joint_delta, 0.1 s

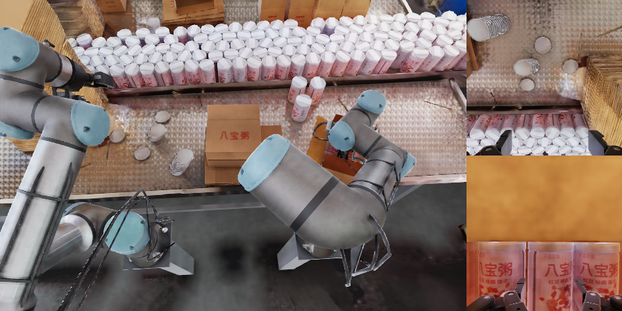R joints 42 -111 143 -119 -93 66, 269 -417 88, -7 1 -100, 92 -40 -7, 60. L joints 72 -127 113 -104 -81 -15, 371 373 423, 50 1 -87, 0 100 1, 88. Camera -190 -13 1020, 47 0 -88, -5 -100 -2

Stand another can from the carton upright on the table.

R498509509483500497501 L500500500500500500501
